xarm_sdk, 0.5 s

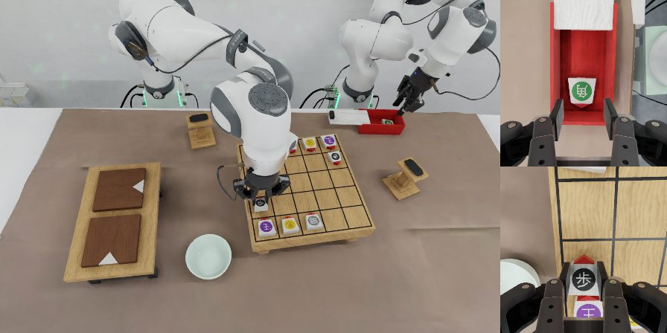R 636 -16 156, -1 -1 -100, -13 99 -1, 30. L 227 477 92, 0 -21 -98, -100 0 0, 44. Camera 1052 -54 873, -59 1 -81, 0 100 2
right.set_servo_cartesian([636.0, -16.2, 155.5, -179.6, -0.4, -172.5])
right.set_gripper_position(295)
left.set_servo_cartesian([227.2, 477.0, 92.0, 179.8, -12.3, -89.9])
left.set_gripper_position(423)

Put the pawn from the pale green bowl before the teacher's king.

right.set_servo_cartesian([633.6, -12.4, 142.0, -179.9, -0.2, -171.3])
right.set_gripper_position(1)
left.set_servo_cartesian([227.3, 477.0, 92.2, 179.7, -12.3, -89.8])
left.set_gripper_position(430)
